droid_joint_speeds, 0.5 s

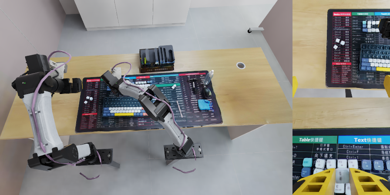R joints 46 132 102 -22 25 36, 447 116 66, 68 10 -72, 6 -100 -8, 16. L joints 13 76 99 -83 5 11, 272 298 321, 49 3 -87, 2 -100 -2, 94. Camera -123 -48 936, 45 -1 -89, -6 -100 -1

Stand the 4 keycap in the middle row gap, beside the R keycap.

[0.00, 0.07, 0.03, -0.04, 0.02, 0.03, 0.88, 0.00, 0.00, 0.00, 0.00, 0.00, 0.00, 0.00]
